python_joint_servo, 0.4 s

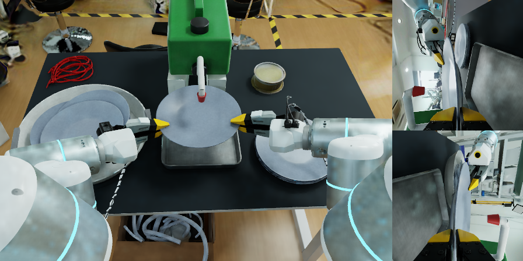R joints -80 87 -50 131 -9 75 -125, 661 -93 134, 30 91 -30, 10 28 95, 3. L joints 67 92 52 132 19 83 127, 654 104 129, 44 -87 -24, -12 21 -97, 3. Camera 57 38 845, 63 -2 -78, -2 -100 1
right.servo_j([-1.405, 1.516, -0.866, 2.291, -0.162, 1.314, -2.184])
right.gripper.move(0.003)
left.servo_j([1.174, 1.598, 0.905, 2.300, 0.324, 1.451, 2.214])
left.gripper.move(0.003)

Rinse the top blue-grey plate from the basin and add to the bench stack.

right.servo_j([-1.411, 1.524, -0.864, 2.286, -0.161, 1.306, -2.186])
right.gripper.move(0.000)
left.servo_j([1.165, 1.589, 0.912, 2.302, 0.330, 1.458, 2.219])
left.gripper.move(0.000)
